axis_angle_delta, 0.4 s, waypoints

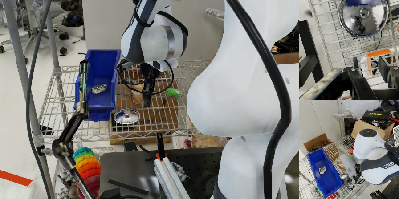R 539 178 82, 7 9 -99, 99 -16 6, 35. Camera -456 200 713, 85 -3 -53, -3 -100 0

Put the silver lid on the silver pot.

position: 1.5 6.8 -0.6; rotation: 0.37 0.85 -0.38 4.2
